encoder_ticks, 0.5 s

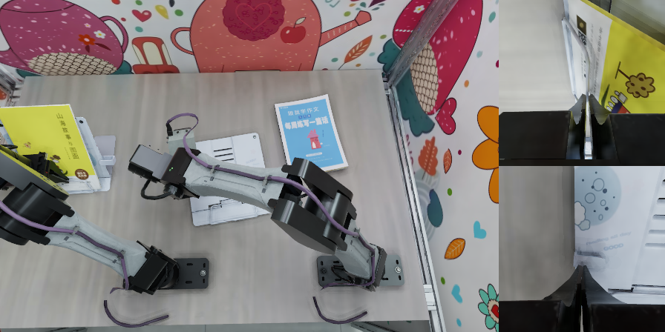R joints 67 124 95 -46 18 54, 207 179 45, 39 11 -91, 18 -98 -5, 0. L joints 55 120 92 -64 2 -37, 228 506 51, 1 -6 -100, 100 3 1, 3. Camera -23 28 810, 35 0 -94, -2 -100 -1
2805,3453,3128,1530,2258,2664,0,2672,3412,3090,1319,2074,1629,3

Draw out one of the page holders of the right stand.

2813,3493,3167,1495,2285,2685,0,2685,3417,3111,1320,2051,1643,0
